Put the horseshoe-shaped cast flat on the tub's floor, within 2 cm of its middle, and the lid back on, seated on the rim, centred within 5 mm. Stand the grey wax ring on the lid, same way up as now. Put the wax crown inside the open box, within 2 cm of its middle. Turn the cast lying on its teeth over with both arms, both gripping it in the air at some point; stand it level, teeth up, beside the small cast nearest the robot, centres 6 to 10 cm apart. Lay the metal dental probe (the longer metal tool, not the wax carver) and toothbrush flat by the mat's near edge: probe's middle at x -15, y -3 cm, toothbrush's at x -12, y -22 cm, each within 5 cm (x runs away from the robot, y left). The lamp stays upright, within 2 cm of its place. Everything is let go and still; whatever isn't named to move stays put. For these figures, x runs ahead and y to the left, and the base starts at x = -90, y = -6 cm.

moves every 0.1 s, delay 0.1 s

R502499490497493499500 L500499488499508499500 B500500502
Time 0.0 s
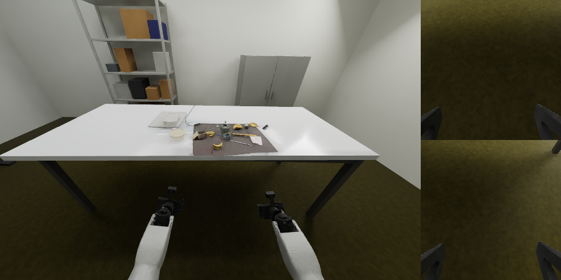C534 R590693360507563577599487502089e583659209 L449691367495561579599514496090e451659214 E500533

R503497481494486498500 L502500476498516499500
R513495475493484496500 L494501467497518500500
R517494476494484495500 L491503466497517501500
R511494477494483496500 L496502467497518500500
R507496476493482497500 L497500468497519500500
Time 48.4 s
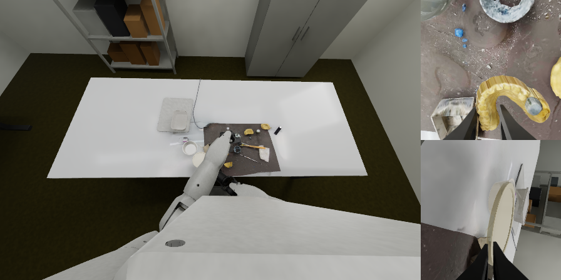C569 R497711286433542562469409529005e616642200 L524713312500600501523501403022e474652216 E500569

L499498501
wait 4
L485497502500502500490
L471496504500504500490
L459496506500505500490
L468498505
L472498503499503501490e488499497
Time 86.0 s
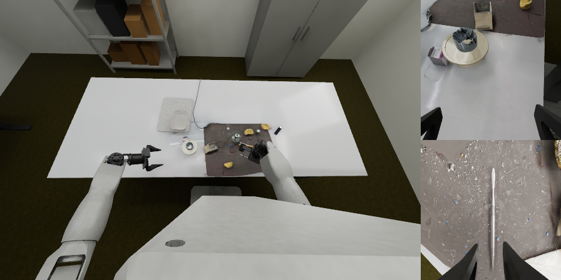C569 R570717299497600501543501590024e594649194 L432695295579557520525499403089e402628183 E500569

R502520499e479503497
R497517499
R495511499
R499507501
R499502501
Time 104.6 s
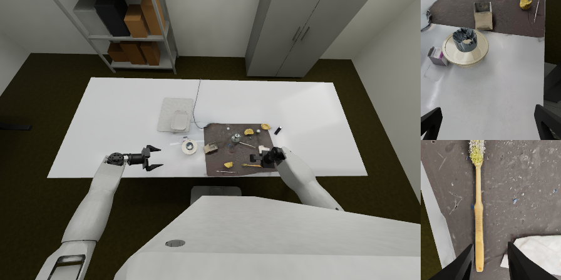C569 R584714293492600500505500600033e622637193 L432695295579557520525499403089e402628183 E500569

R495492531500498506517
R493492535500498507509
R494491527501499505500
R495492526501498505512
R494494528499497507512
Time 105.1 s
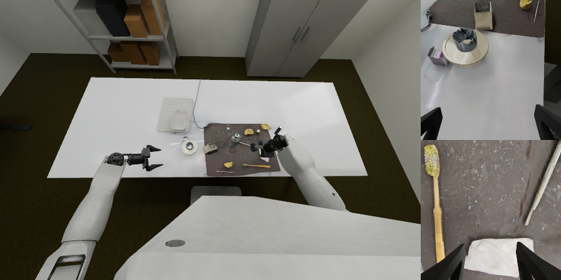C569 R582710307482598501501499600052e620640204 L432695295579557520525499403089e402628183 E500569

R493493534499498508507
R494490529501499505500e498499525
R494491527500498505500e499498525
R495492529499497506500
R497492536499498507500
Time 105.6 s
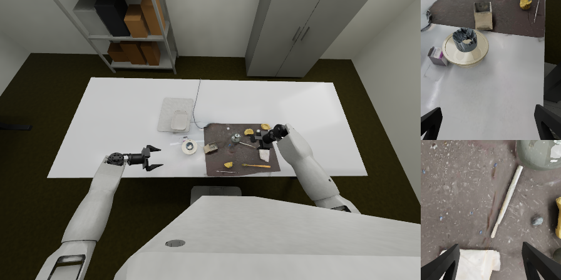C569 R578708320472596498496501600061e618641216 L432695295579557520525499403089e402628183 E500569

R496490528501499505500
R494491528500499505500
R494495526499498506500
R494495528499498506500e496495530
R494492526500498505500e499493527
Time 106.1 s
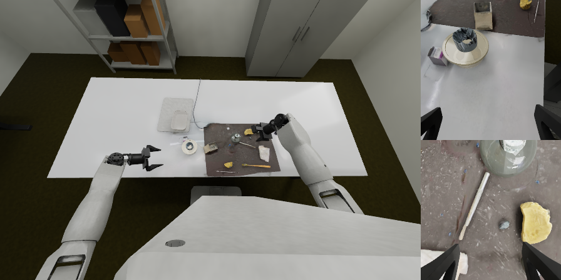C569 R577707334462593495492502600061e614641229 L432695295579557520525499403089e402628183 E500569

R499494516
R502501512
R500507508
R500508507
R496506506500500501500
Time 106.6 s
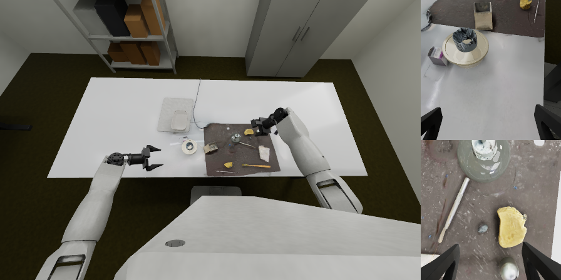C569 R576706341460591495491501600061e613640237 L432695295579557520525499403089e402628183 E500569

R498504507
R499503507
R499503506
R499503506500500501500e500496508
R499503504e502496506
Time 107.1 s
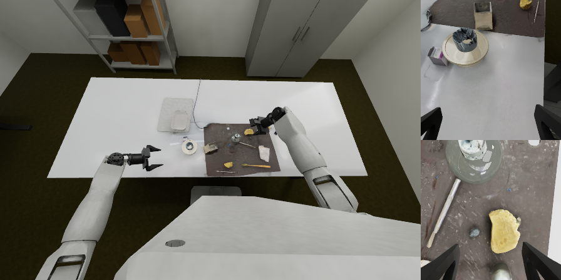C569 R575709344459591495490501600061e611640240 L432695295579557520525499403089e402628183 E500569

R501500502
R503499502
R503499501
R503499500
R502498500
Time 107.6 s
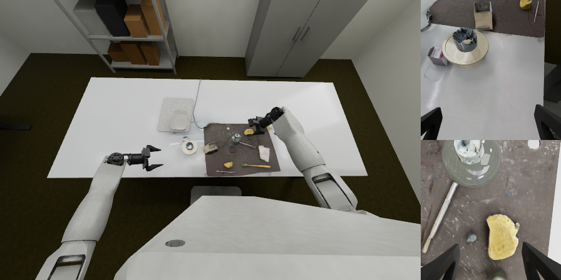C569 R573710345458591495490501599061e611640242 L432695295579557520525499403089e402628183 E500569

R502498500
R502499500
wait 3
R500509505500498500500
R499521510500496500500
R498524512500496500500
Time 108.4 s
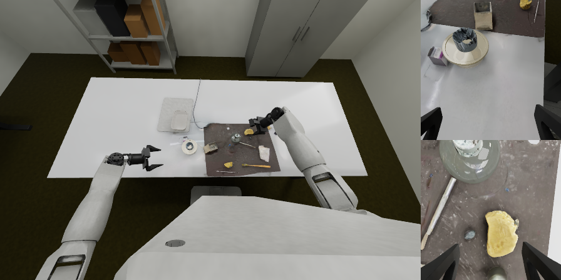C569 R575713346458591495489501599061e610639243 L432695295579557520525499403089e402628183 E500569

R492522511500496500500
R494519506
R496516503
R498511500
R498508499
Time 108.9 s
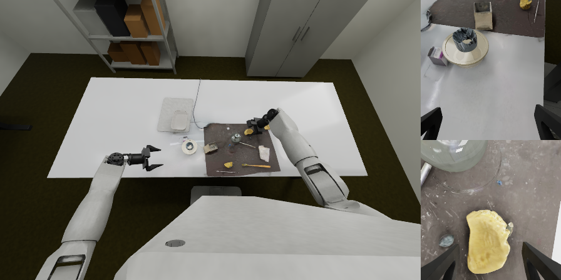C569 R575723349458591493485500599061e605639250 L432695295579557520525499403089e402628183 E500569

R497504500
R496501500
R497499501500499500460
R498499500500499500460
R497499500500499500460
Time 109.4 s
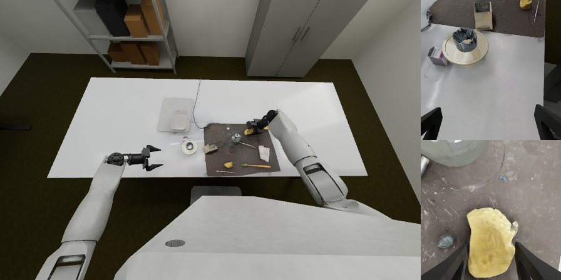C569 R575724349458591493485501599044e605639251 L432695295579557520525499403089e402628183 E500569

R497499500500499500460
R497499500500499500460
R498499500500500500460
R500492500
R500484500
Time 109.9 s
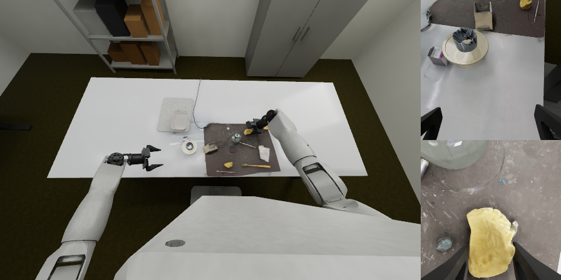C569 R574724349459591493484501599042e605639251 L432695295579557520525499403089e402628183 E500569

R501465500
R503449500
R507465501
R506488501
R503500498
